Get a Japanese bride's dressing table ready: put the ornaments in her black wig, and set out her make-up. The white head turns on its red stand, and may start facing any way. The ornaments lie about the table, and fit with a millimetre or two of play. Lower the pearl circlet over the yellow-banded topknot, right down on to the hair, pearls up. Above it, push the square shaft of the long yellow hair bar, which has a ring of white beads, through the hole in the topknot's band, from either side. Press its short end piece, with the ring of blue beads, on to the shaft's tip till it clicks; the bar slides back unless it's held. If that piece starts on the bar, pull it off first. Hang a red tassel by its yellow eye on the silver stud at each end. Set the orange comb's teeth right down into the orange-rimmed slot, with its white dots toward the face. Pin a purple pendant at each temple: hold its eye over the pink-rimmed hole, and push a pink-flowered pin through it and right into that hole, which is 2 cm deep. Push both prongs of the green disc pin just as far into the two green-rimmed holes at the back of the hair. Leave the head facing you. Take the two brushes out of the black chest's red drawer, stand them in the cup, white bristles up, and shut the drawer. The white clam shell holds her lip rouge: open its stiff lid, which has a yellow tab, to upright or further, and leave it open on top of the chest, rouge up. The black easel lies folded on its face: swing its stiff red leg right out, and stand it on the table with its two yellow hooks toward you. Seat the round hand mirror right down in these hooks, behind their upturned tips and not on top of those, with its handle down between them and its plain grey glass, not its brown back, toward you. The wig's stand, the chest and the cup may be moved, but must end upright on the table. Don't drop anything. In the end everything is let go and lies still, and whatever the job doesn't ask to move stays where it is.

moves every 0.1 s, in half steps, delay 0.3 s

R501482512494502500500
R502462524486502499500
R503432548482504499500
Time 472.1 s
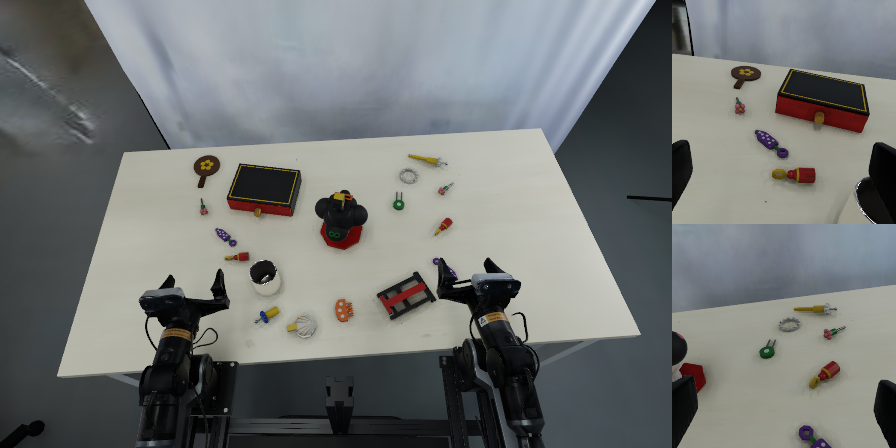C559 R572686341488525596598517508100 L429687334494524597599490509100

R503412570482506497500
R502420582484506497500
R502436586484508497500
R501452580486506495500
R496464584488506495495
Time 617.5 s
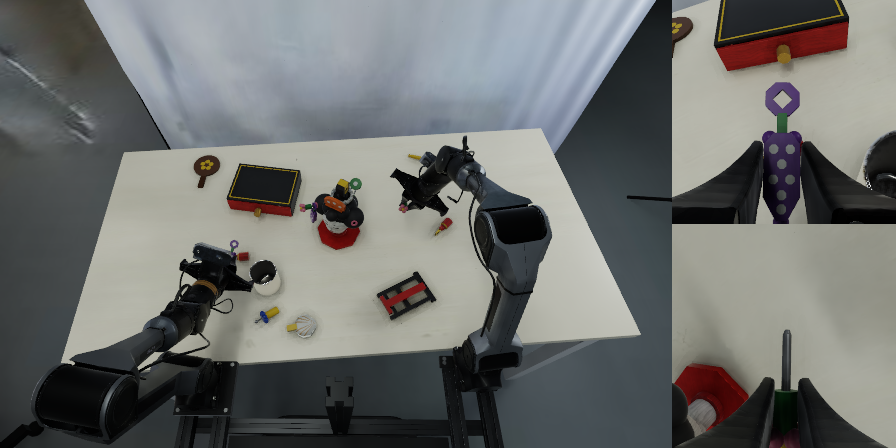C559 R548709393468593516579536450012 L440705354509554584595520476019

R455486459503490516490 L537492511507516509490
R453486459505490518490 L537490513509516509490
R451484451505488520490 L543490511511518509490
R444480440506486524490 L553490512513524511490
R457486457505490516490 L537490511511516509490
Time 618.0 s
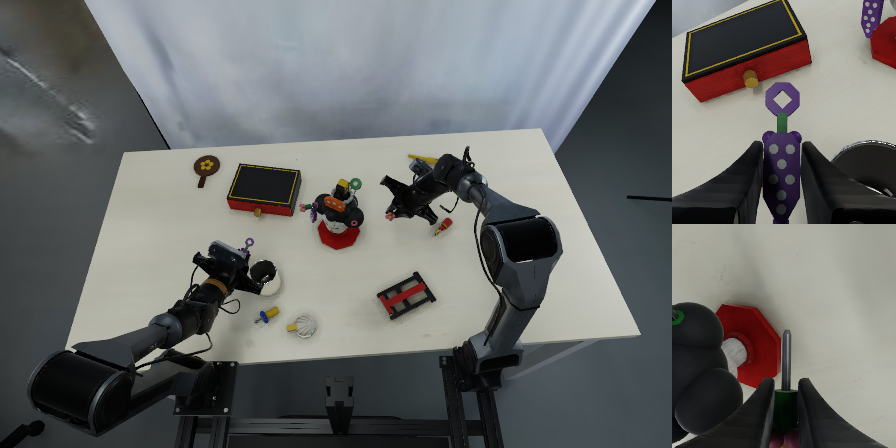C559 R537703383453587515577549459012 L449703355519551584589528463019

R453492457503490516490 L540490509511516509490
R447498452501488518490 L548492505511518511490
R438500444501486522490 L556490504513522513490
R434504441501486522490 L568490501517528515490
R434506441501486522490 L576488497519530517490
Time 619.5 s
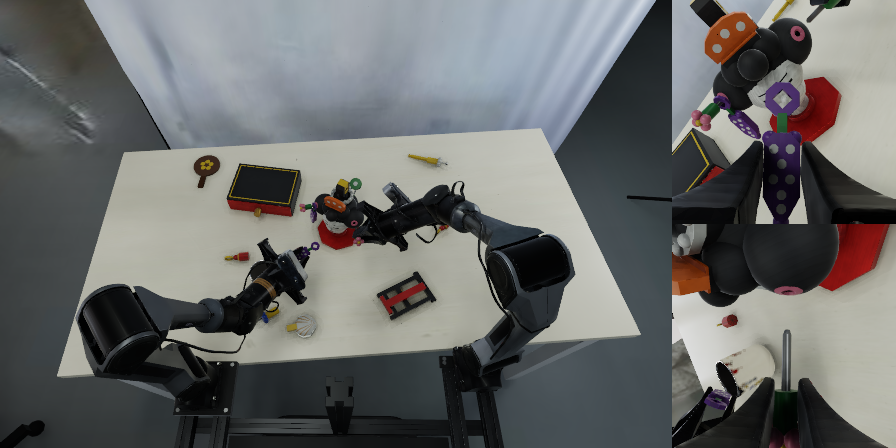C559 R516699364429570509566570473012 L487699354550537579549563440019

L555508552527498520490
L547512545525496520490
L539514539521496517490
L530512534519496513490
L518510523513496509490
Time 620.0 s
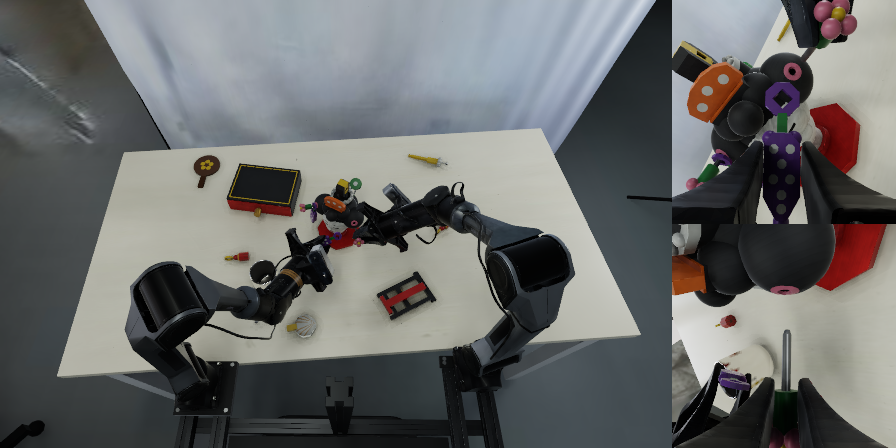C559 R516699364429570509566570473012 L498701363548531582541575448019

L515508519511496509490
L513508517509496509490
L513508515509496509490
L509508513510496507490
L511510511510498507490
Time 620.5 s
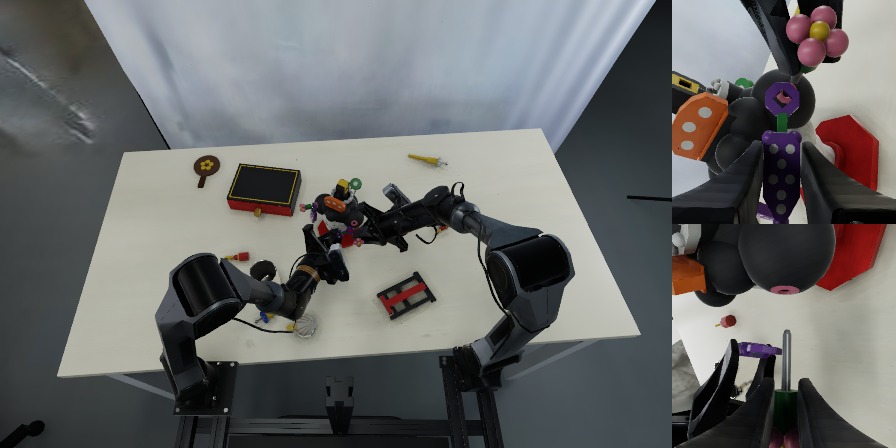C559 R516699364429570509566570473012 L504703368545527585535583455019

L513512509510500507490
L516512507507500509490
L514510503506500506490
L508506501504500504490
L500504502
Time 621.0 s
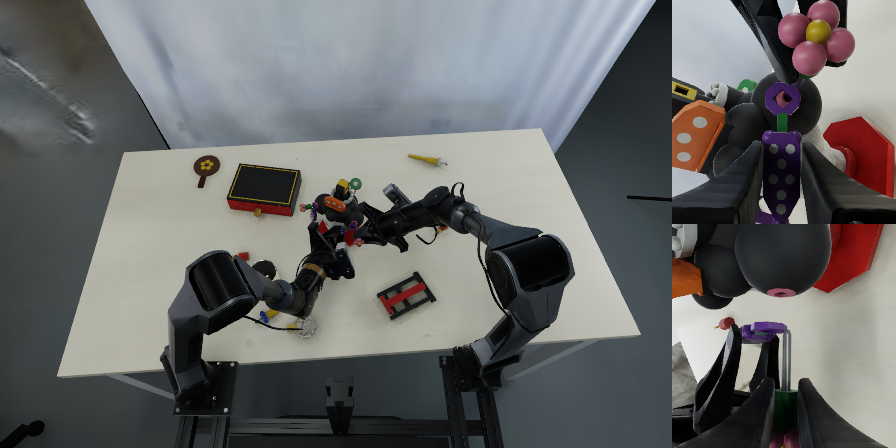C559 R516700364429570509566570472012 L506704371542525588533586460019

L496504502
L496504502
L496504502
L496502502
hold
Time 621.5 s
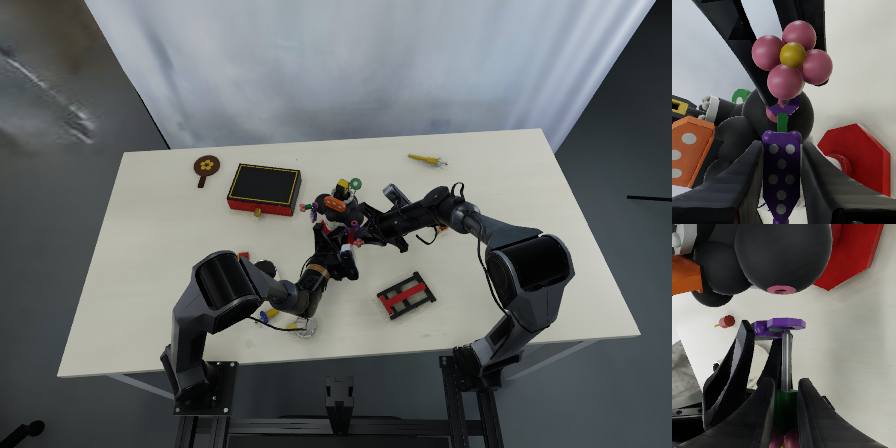C559 R516699364429570509566570472012 L508705371543524587530587461019

hold
hold
hold
hold
R498500504 L498502506
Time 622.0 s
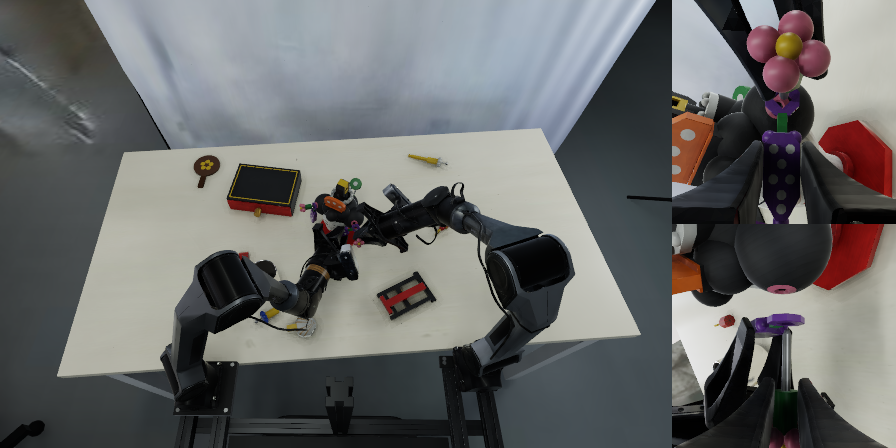C559 R516699363429570509566570472012 L507705371542524588530587462019

R497502508500498500490 L495502510
R497502510 L493504514
R497504510498496502490 L495504518502500500490
R499504512 L497504520
R499504508 L501500516
R504502506 L501498508
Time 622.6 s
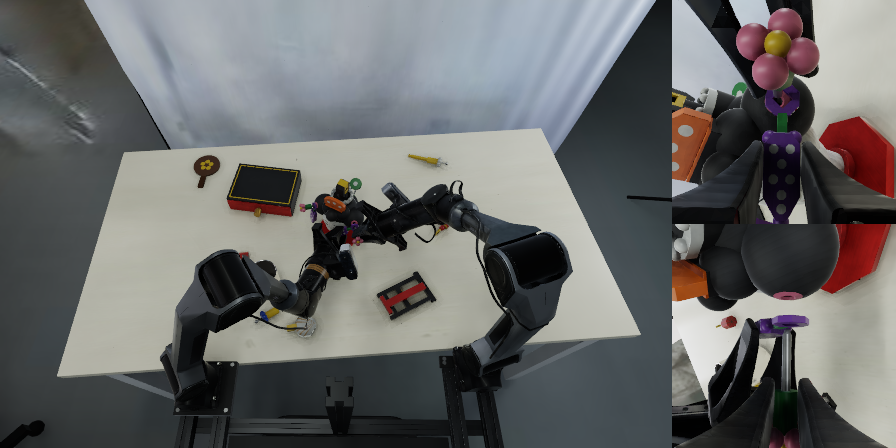C559 R515699365429570508566570473012 L507706372541524588530588462019

R506502504 L502496504
R506502504 L502496504
R506502504 L502496504
R506502504 L502498502
R504502504
hold
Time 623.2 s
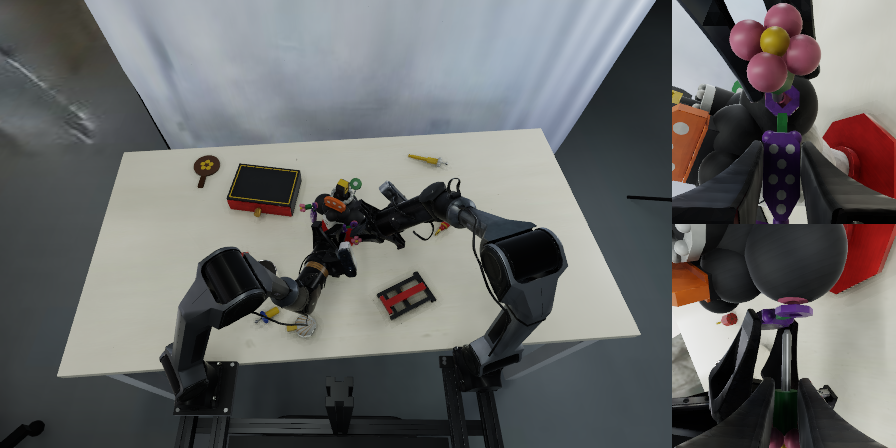C559 R515700365428569506566571474012 L506707374541524588529588463019

hold
hold
hold
R502500500 L500498500
R504500502 L502498502
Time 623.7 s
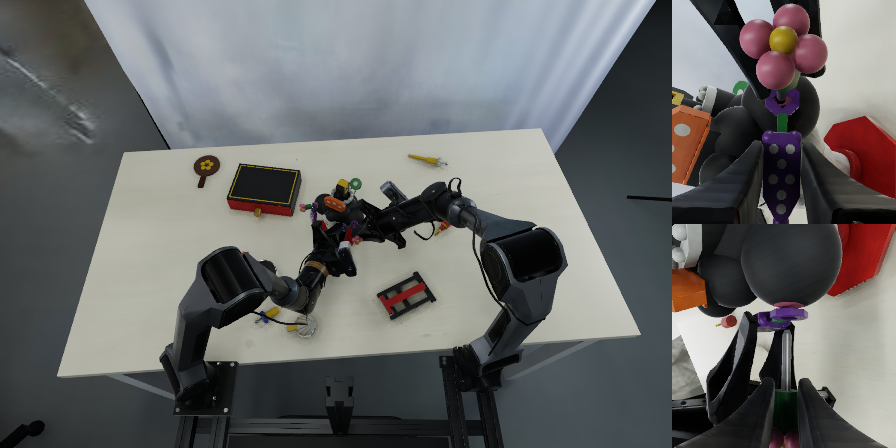C559 R515700366428569506566570474012 L506707374541523588530588463019

hold
hold
hold
hold
L500502498
L500504498
L500504498
L498504498
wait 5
R500500502
R500502504
R500504506
R499506508
R499506510
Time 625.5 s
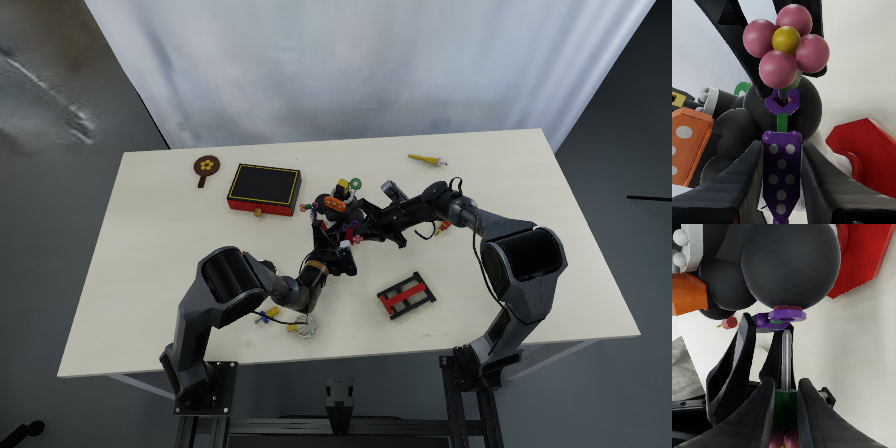C559 R515700366428569507566571473012 L507706375541523588530588463019

R499504512
R499504512
R499504512
R499504510
R499504508
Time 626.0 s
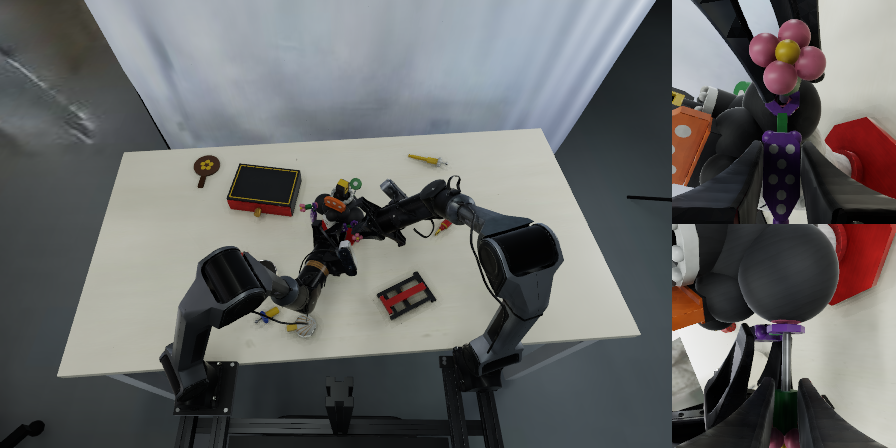C559 R515701368428569506566570474012 L507706375541523588530588463019

R500502506
hold
hold
hold
hold
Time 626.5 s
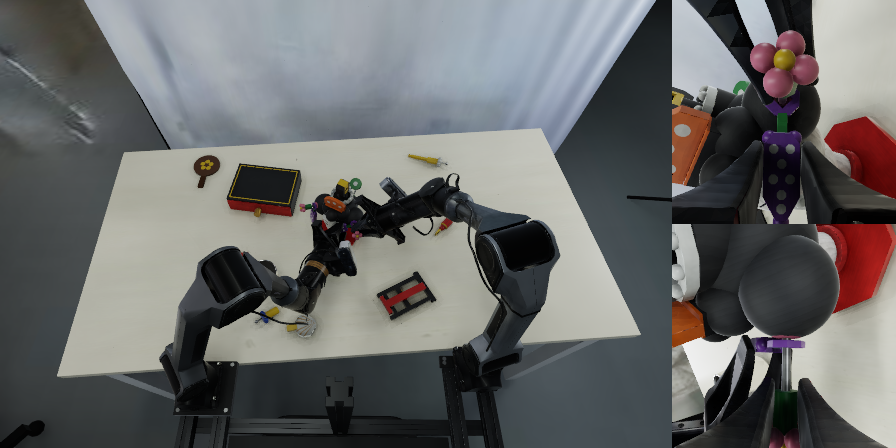C559 R515702370428569506566570474012 L506707375541523588530588463019

R500502504 L500500502
R497504510 L500500506
R497506514 L500500504
R499506514 L502498504
R499506514498502500490 L502498502
R499506514
R499504510 L502498502
R500502504 L502498502
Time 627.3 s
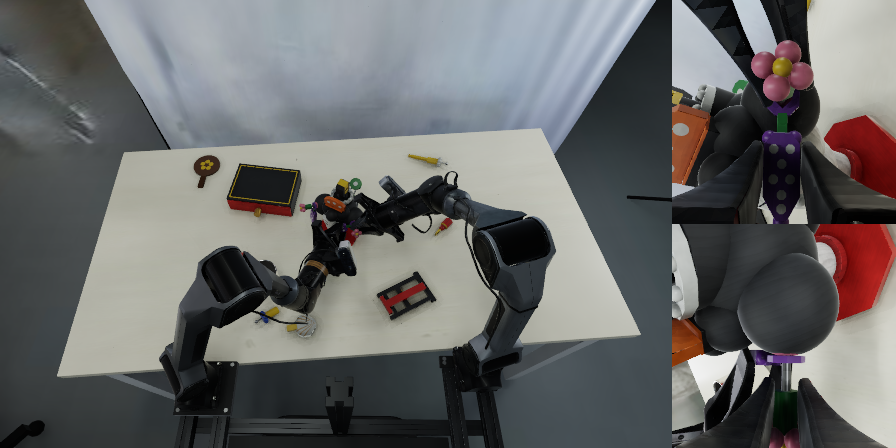C559 R515703373428569506566570474012 L506707375541523588530588463019

R500502504
R500502504
R500502504
R500502504
R500500500 L500500500
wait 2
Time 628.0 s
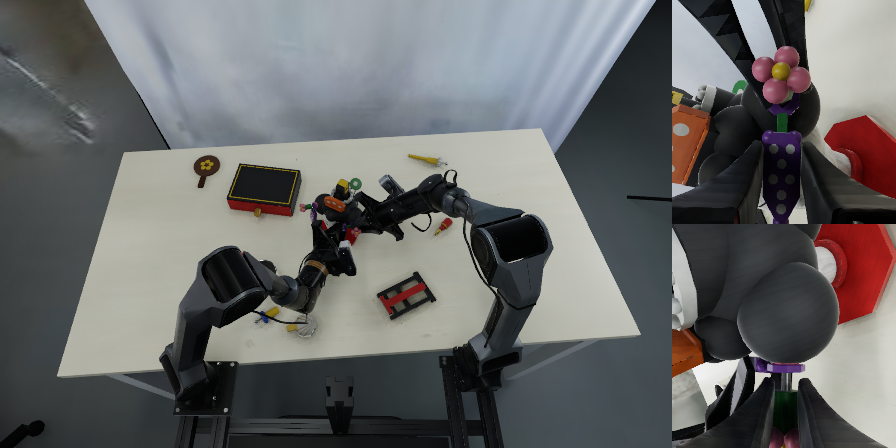C559 R515703373428569506566570473012 L506707375541523588530588463019

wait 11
R500500500500498500507
hold
R500500500500498500514
R500500500500498500505
R508492499500498500504 L500500500500500500504
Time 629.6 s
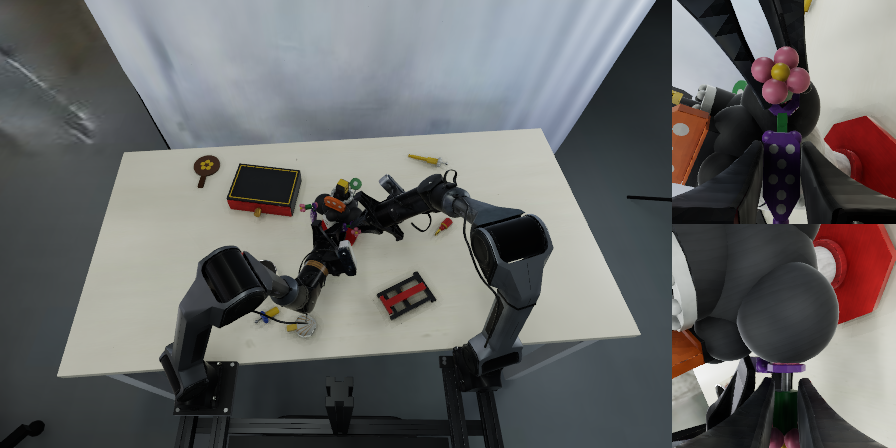C559 R515703373428569506565570472012 L506707375541523588530588463019

R514486499
R532476504500502502500 L500500500500500500514
R548464507500506502500
R563466520500512502500 L498498494500500500505
R572472529500518502500 L497496488
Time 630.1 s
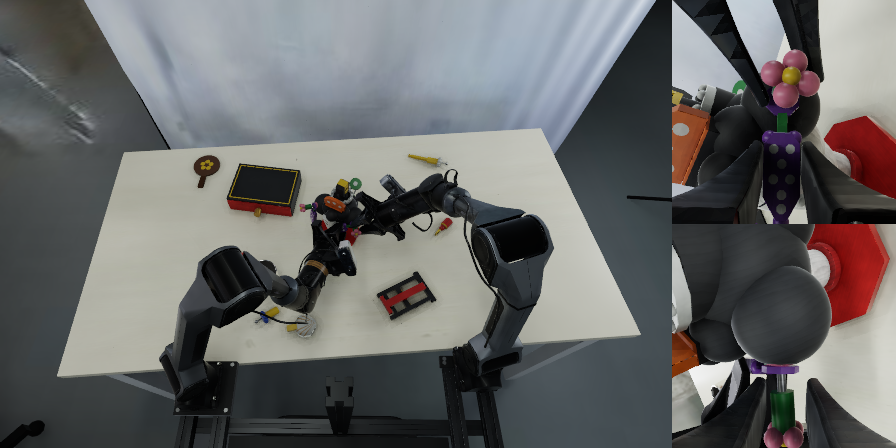C559 R517703374429570507566569472022 L506707375541523588530588463024

R559482524500514504500 L497496486
R554486526500516504500 L490492475498500498500
R554488526500516504500 L484484465
R539488517500510504500 L480472473495496486500
R520490507 L479464485492494475500
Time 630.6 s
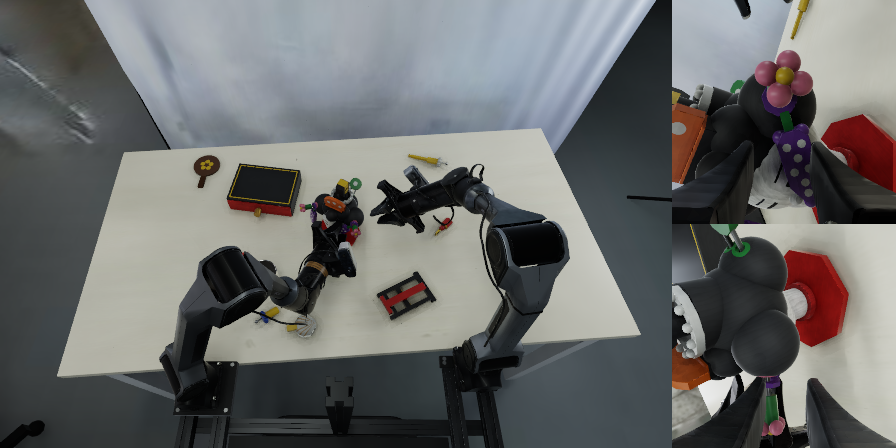C559 R529699379430570515563570466022 L506707374542524588529588462030

R504490498 L484456499486492465500
R500490496 L487456507483494461500
R500490496 L489456511481494459500
R500490498 L491458509479496458500
R500492498 L491454509479496458505
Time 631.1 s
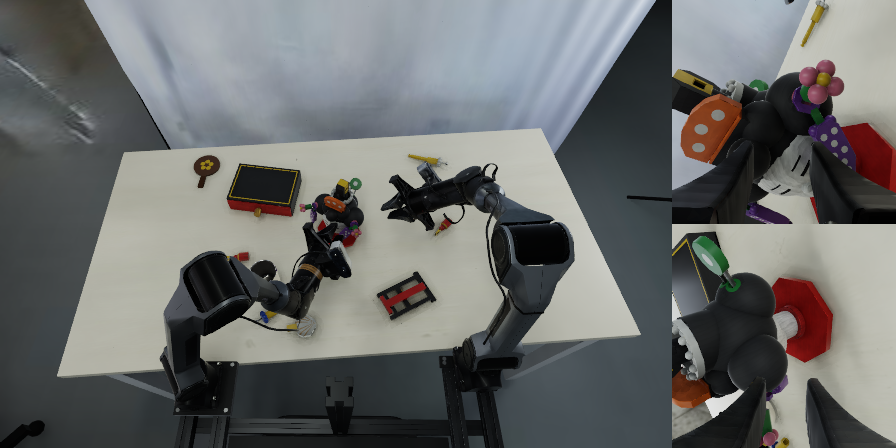C559 R535699382431570519560570462022 L503700371542521588545579459030

R500494500 L491452509479496458505
R500496500 L491448509481496459500
L491444511483496457500
L495446514481496457500
L497452518479496456500
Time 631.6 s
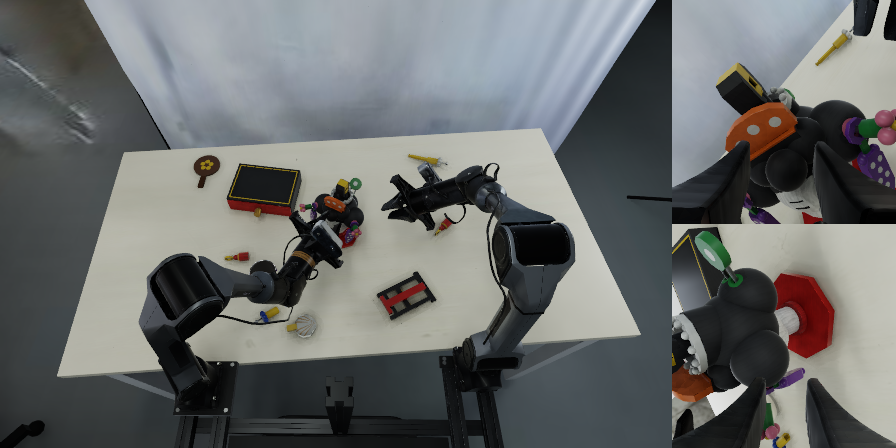C559 R535698382430569518560571462022 L501692374544520587566559453034

L506468524477496460500
L512482531475496462500
L513490521482498475500
L511500519483500481506
L511508519483500485506
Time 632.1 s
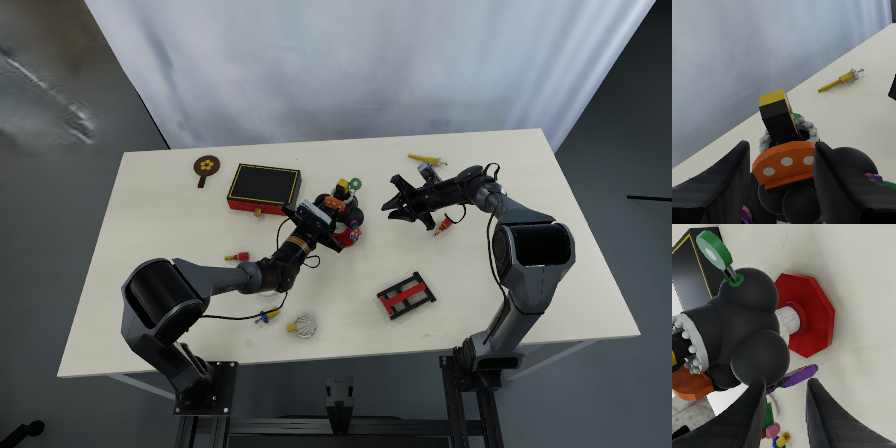C559 R535698382430569518560571463022 L500683379545519587583527451034

L511510521483498485500
L511508519485498487500
L507506513489500491500
L507506511490500493500
L507506513489498491500
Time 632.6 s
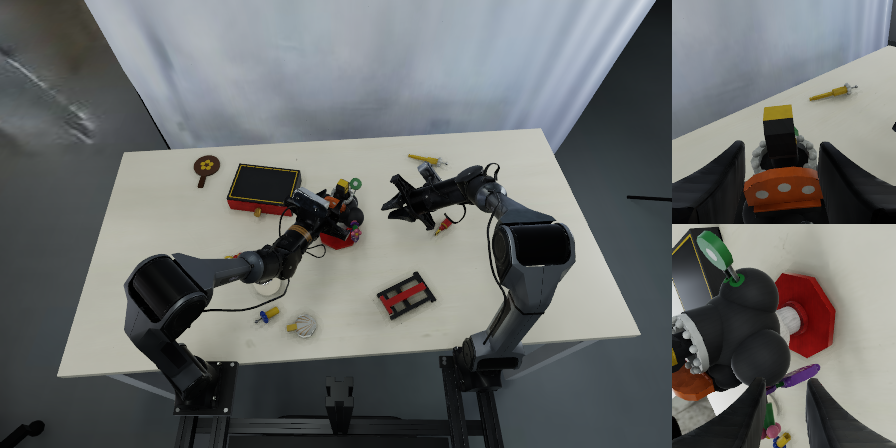C559 R535698382430569518560571463022 L502683383546522586586512451039

L507506515489498491500
L505504514489498491500
L503504508492500495500
L504502502
L504502500
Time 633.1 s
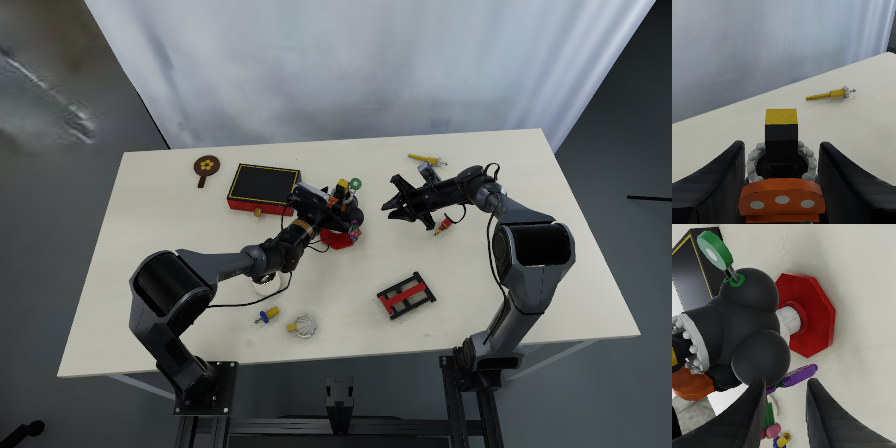C559 R535698382430569518560571463022 L503684386546524585588502452039

hold
hold
L513506517
L518508529
L516508527
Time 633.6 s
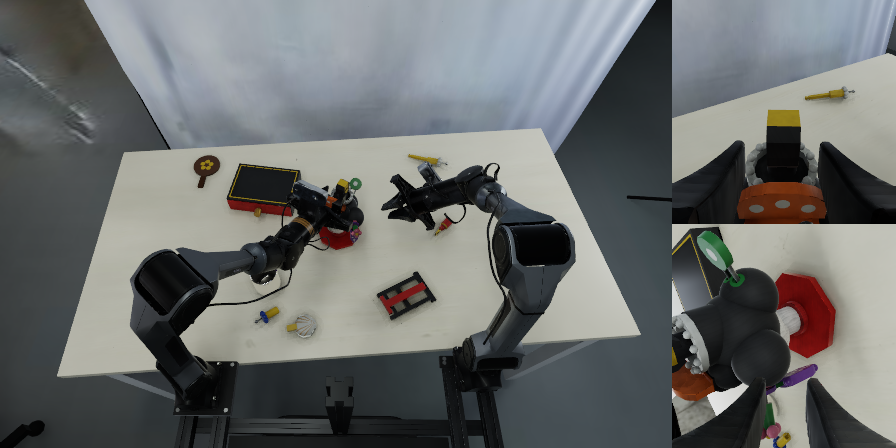C559 R535698382430569518560571463022 L503684386547525585588500452039

L514508523498500500496
L515506521
L513506521
L511506519
L509504515
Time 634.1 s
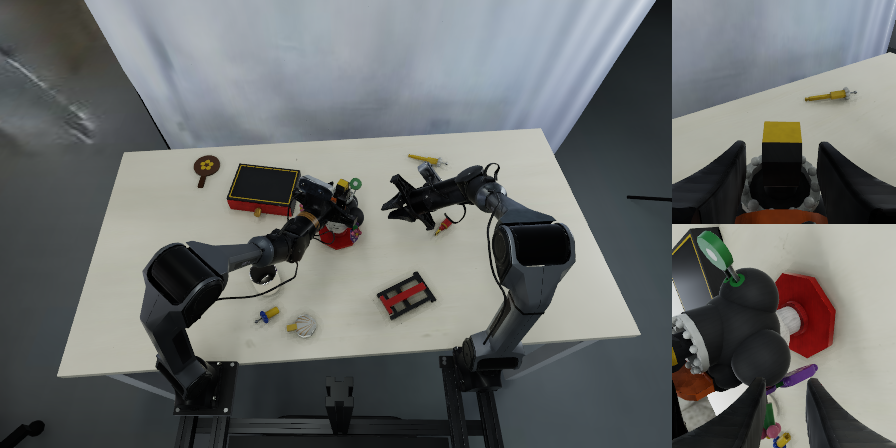C559 R535698382430569518560571463022 L506686392547526585588499452036

L505502508
L504500504
hold
hold
L500500500500500502477
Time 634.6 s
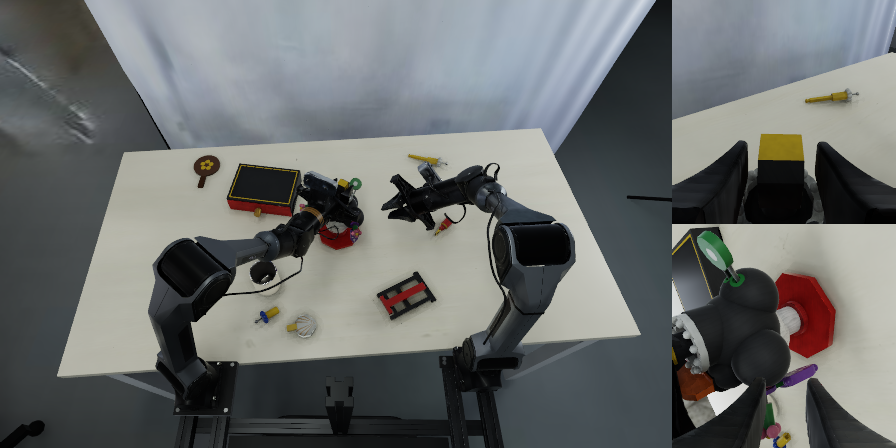C559 R535698382430569518560571463022 L508687394547526584588499452036

L500500500500500502477
L500500500500500502489
L500500500500500502492
L500500500500502502492
L500500500502502502492
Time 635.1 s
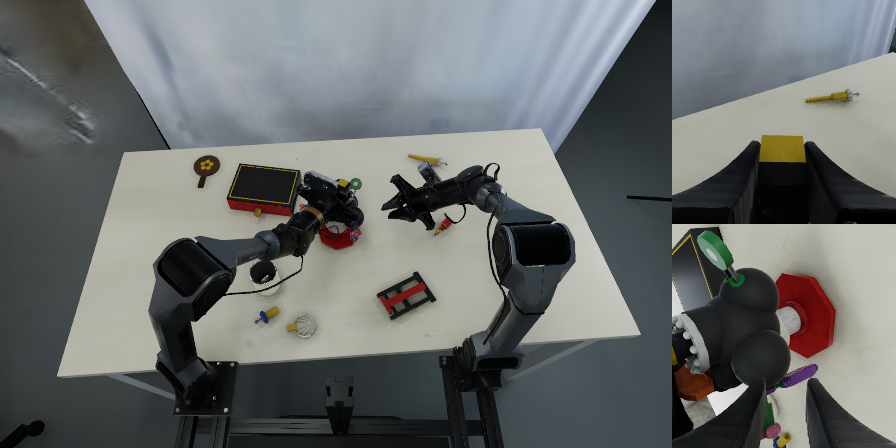C559 R535698382430569518560571463022 L508687395546527584588499452022

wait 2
L500500498500494500490
L500500498500486500490
L496500500500476500490
L494500502500468500490
L492500501500460500490
L492500499500456500490
L488500499500454500490
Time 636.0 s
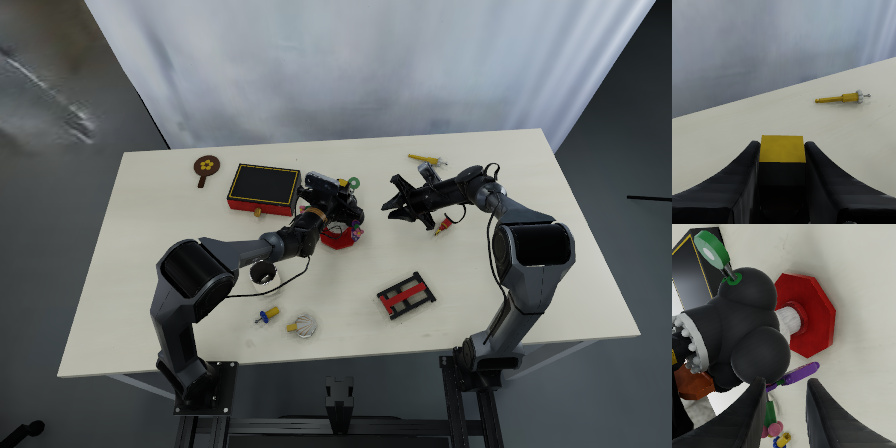C559 R535698382430569518560571463022 L507687395539527588591499459022

L484500501500452498490
L484500501500456500490
L484500499500462500490
L486500499500474500490
L488500499502486500490
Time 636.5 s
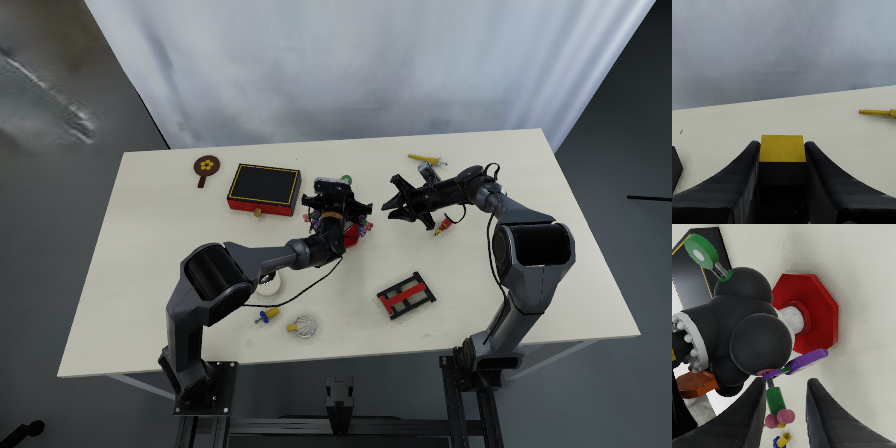C559 R535698382430569518560571463022 L507687395512527595599499487022

L492500499502492500490
L492498499
L492498499
L492498499
L492500499
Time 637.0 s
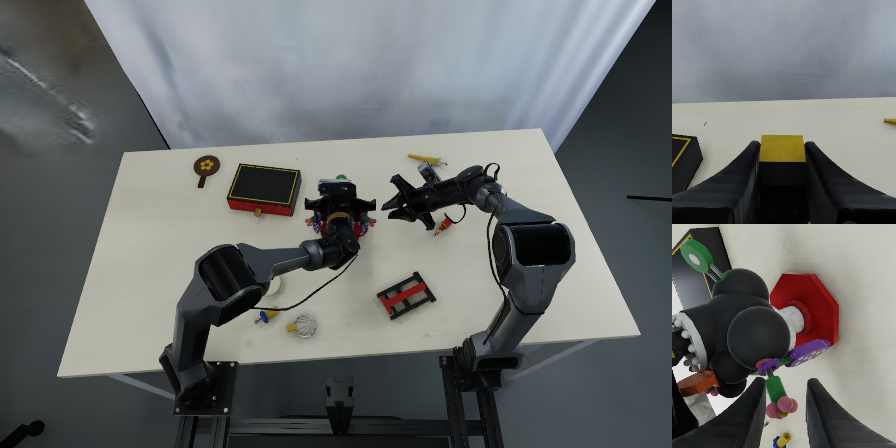C559 R535698382430569518560571463022 L506687396501527596600499499022

L494500500
L494498500
L494498500
L496500500
L496500500
